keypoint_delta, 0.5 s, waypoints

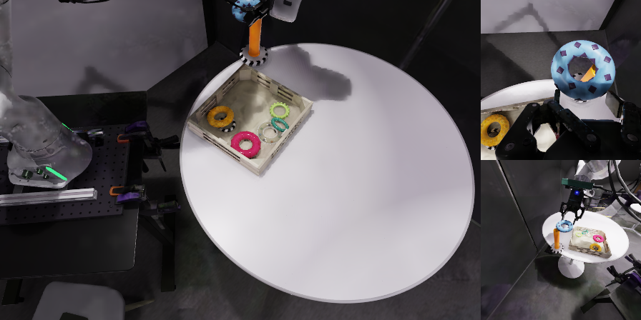R 51 597 775, -33 84 44, 76 -4 65, 71. Camera 826, 0 89 45, 100 0 0

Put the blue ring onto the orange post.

R526506538500497497483504487
